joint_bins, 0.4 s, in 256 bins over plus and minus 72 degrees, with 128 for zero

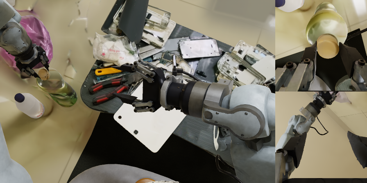R joints -33 75 2 126 166 19 77, 322 154 619, 5 92 -40, -74 -24 -63, 62. L joints 115 65 -8 -95 146 29 -8, 363 446 334, -5 -8 -100, 88 -47 0, 33. Camera 125 37 1235, 29 10 -95, 31 -95 0

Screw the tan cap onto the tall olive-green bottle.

128 128 128 128 128 128 128 170 128 128 128 128 128 128 128 33
